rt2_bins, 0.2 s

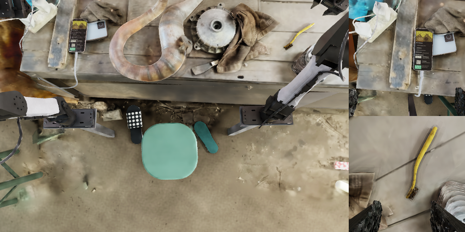R 360 -559 173, 15 -1 -99, -55 -83 -8, 48. L 276 447 313, 49 1 -87, 2 -100 0, 94. Camera -168 -30 904, 19 0 -98, -1 -100 -1

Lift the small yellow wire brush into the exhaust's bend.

0 136 118 111 133 137 112 127 128 128 128 128 128 128 0
